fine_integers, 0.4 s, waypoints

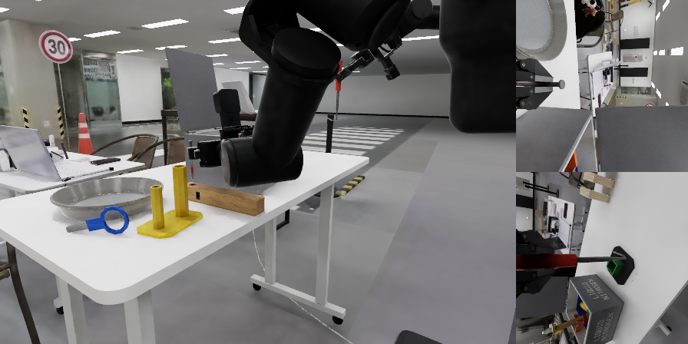R 403 -245 320, 62 45 -64, -58 82 1, 18. L 516 336 117, 98 -14 -12, -14 -99 1, 6. Camera -48 826 240, 59 -78 -23, -80 -60 0
40332,-24475,32031,-6864,21832,3347,1827,51646,33599,11710,22776,-1585,20092,591

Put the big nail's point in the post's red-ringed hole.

40323,-24439,32001,-6850,21847,3318,352,51569,33831,11163,22809,-1529,20108,0
